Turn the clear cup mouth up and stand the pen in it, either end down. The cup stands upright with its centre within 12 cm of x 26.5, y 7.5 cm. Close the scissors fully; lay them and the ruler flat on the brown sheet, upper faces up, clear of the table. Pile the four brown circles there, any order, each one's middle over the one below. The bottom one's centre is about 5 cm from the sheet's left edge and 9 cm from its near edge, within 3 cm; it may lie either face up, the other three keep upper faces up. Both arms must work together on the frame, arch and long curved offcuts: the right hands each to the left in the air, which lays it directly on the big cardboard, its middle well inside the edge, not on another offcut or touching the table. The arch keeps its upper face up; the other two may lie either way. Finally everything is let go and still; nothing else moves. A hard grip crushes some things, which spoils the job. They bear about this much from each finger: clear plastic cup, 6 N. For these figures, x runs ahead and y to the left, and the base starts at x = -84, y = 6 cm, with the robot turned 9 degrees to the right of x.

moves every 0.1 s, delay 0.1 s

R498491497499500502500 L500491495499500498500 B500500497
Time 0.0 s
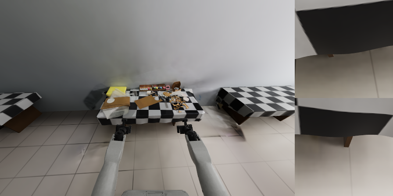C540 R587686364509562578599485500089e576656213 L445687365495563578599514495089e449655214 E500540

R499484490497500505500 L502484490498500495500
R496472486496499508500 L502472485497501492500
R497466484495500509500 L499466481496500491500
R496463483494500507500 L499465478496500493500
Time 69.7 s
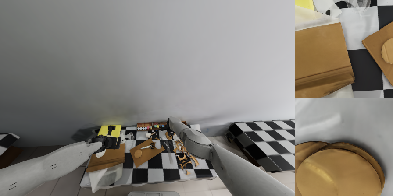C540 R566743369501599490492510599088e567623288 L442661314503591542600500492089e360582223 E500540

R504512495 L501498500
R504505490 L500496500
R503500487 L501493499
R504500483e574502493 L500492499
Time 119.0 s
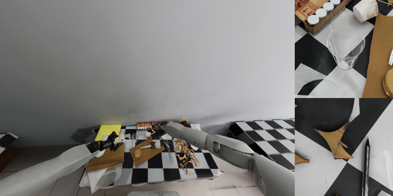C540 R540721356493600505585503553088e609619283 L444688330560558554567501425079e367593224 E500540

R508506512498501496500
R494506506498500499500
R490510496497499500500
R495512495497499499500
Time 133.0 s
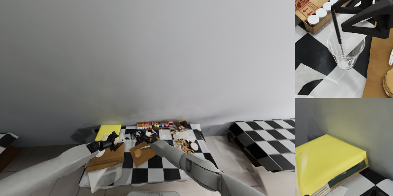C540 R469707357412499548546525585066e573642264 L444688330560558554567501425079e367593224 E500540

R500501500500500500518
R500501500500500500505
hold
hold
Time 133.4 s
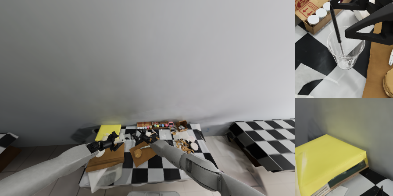C540 R469707357412499548546525585084e575642264 L444688330560558554567501425079e367593224 E500540

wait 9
R508499496
R515497491
R528496487
R539500485
R542504486495503494500
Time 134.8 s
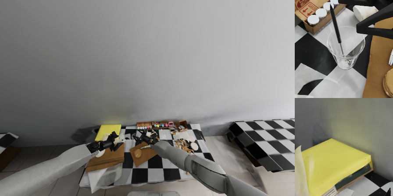C540 R475703352412497548545526585084e586642262 L444688330560558554567501425079e367593224 E500540

R538505488490505491500
R533503488488505490500
R533504490487506489500e541495484
R532504491487506489500e536495484
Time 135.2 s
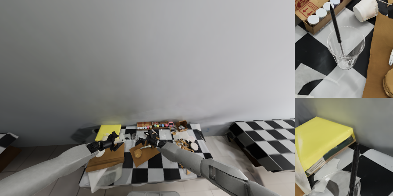C540 R489705348418519554557531576084e604640257 L444688330560558554567501425079e367593224 E500540

R532506488487506490500
R531508487486506490500
R534507490486506489500
R534506491487506489500
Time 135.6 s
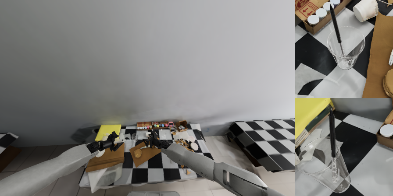C540 R501708344427542554568536564084e616637252 L444688330560558554567501425079e367593224 E500540

R533504492487506489500
R532504491487506489500
R531505490487506489500e516496490
R531505490487506490500e513498490
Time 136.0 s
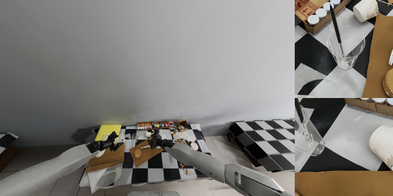C540 R514710341441563551579534550084e624634250 L444688330560558554567501425079e367593224 E500540

R530507489487506490500
R530507487486506489500
R531506489486506489500
R530504491487506490500
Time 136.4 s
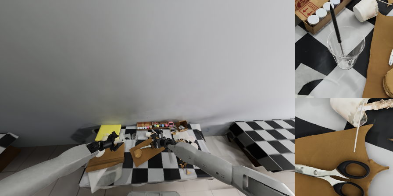C540 R526712336456580541589530536084e628632248 L444688330560558554567501425079e367593224 E500540

R531505492487506489500
R531505491487506489500
R529505490487506490500e500502497
R529505490487506490500e500502499
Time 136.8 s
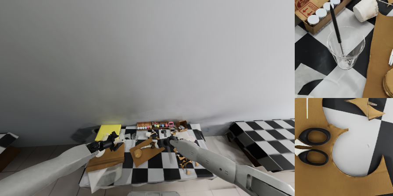C540 R539714334474592528595521522084e629631248 L444688330560558554567501425079e367593224 E500540

R529507488486506489500
R528506488486506489500
R529505492487506489500
R527506495488506490500e503490519
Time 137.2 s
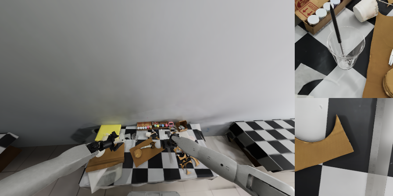C540 R552716328491599511599507510084e630630249 L444688330560558554567501425079e367593224 E500540

R522508494488506491500e514465546
R517502501493504493500
R518502511497504495500e512466542
R518506515500503496500e507474534
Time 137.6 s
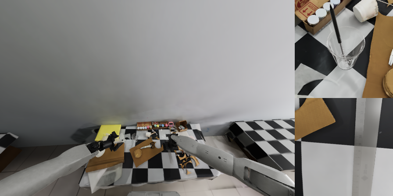C540 R554720323498600499600502506084e631625257 L444688330560558554567501425079e367593224 E500540

R514510513501502497500e503482524
R508508511
R502506508
R500507502
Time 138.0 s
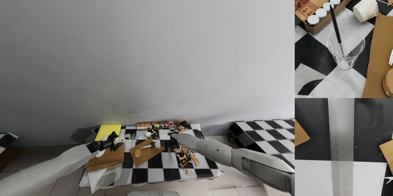C540 R559723327501600500600499504084e632619264 L444688330560558554567501425079e367593224 E500540

R498508500e498496509
R499509500e498495510
R501507503
R499499510
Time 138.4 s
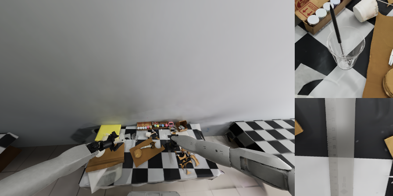C540 R560728323501600498600499504084e632619265 L444688330560558554567501425079e367593224 E500540

R498498508
R498500503
R499500502
R499500502
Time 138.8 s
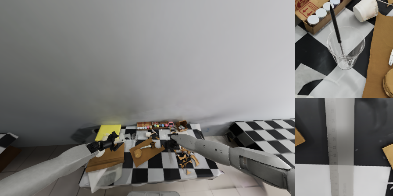C540 R559727325501600499600499504084e631618266 L444688330560558554567501425079e367593224 E500540

R499500502
hold
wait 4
R498509499500500500461
R497516498500500500461
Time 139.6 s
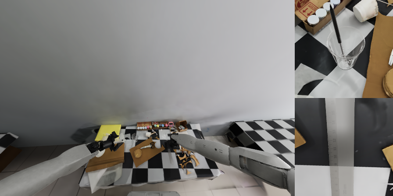C540 R559727326500600500600500504070e630619266 L444688330560558554567501425079e367593224 E500540

R497524496500499500475
R496527496
R498521495
R499519494
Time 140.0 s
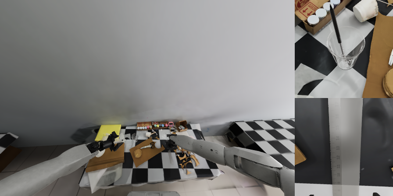C540 R558735327501600501600499505044e627621267 L444688330560558554567501425079e367593224 E500540

R500517497
R501517499
R500511498
R500509497
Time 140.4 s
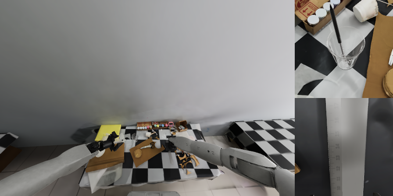C540 R558739327501600501600499505044e624623267 L444688330560558554567501425079e367593224 E500540

R501510497
R502511498
R501511497
R500511497
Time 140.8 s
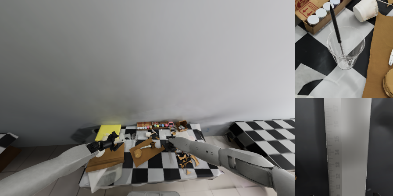C540 R558742327500600501600500505044e623624267 L444688330560558554567501425079e367593224 E500540

R500510497
R500507497
R500505497
R501505497
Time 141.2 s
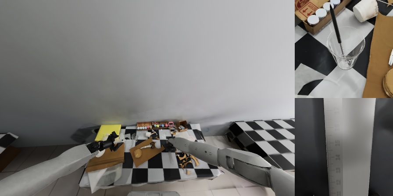C540 R558743327500600501600500505044e622625267 L444688330560558554567501425079e367593224 E500540

R500505497
R500505497
R500505497
R500505497
R500505497
R500505497
R500505497
R500505497
R500505497
R500505497
R500504497500500500460
R501503497500500500460
R503503497500500499471
R503503497500500500473
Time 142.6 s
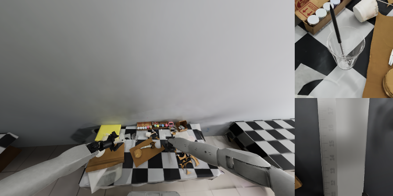C540 R556743327499600501600501505027e622625267 L444688330560558554567501425079e367593224 E500540

R502503497499500500474
R502503497499500500474
R502503497
R502503498
R502495498501500500490
R502487498502500500490
R502473499504500500490
R501464503506500500490
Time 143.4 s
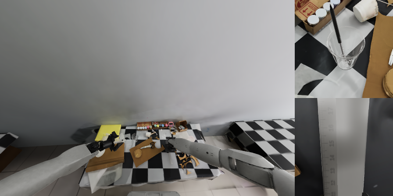C540 R557740325501600503600499506027e625623266 L444688330560558554567501425079e367593224 E500540

R494466503507497501490
R490473502506493502490
R487482503506487502490
R486489503505483502490
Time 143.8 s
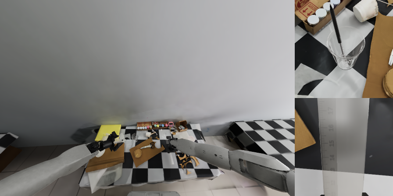C540 R555730323498599511599500515027e631620264 L444688330560558554567501425079e367593224 E500540

R484493503504481502490
R482494503505482502490
R481495504505482502490e497503501
R479496502505481502490e496505500
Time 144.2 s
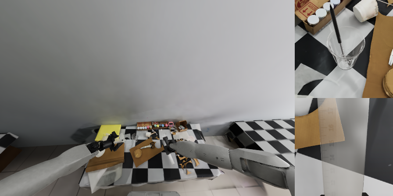C540 R550729323493599515591500541027e632618266 L444688330560558554567501425079e367593224 E500540

R477497501504482503490
R478500495503481502490
R479497499503481501490
R478494504502481501490e492502507
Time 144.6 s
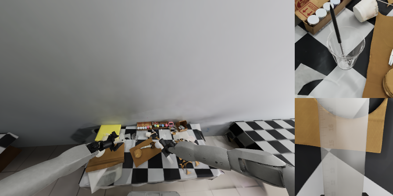C540 R543731318487598515577500564027e630618268 L444688330560558554567501425079e367593224 E500540

R477491509502482502490e491503508
R477496504501482501490
R480501496500481500490
R480497503501481500490e488500512
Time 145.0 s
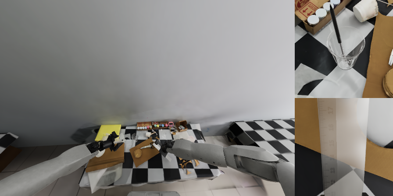C540 R535730318482598512557500582027e627617271 L444688330560558554567501425079e367593224 E500540

R478496504501481501490e488503509
R479496506502482501490
R479498500501481500490
R479496502501481500490e486501512
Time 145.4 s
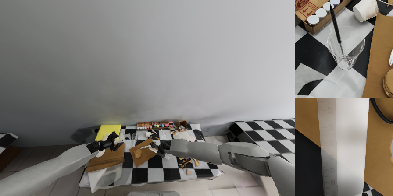C540 R529731315480598506533501594027e622617276 L444688330560558554567501425079e367593224 E500540

R477493508502482500490e484504509
R478496505501483499490
R480501495499481497490
R478497502502481497490e479501514
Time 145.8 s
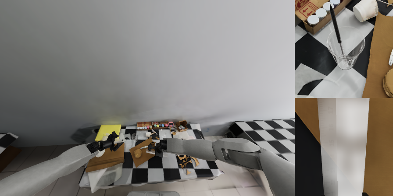C540 R523731313481598500507502600027e616616281 L444688330560558554567501425079e367593224 E500540

R475493508503481497490e479504510
R476495506502483497490
R479500496500482496490
R478497500501481497490e477500512
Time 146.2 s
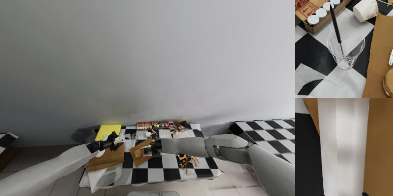C540 R516731313487599497481501598027e608616286 L444688330560558554567501425079e367593224 E500540

R476494505502481497490e478503508
R477496505503482497490
R482506498502484495490
R482510500502487495490e475512500
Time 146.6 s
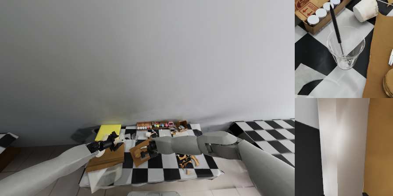C540 R510731313495600497456501590027e600617288 L444688330560558554567501425079e367593224 E500540

R487513505503493496490e481517492
R493516499501498498490
R498516494500500498490
R501512498
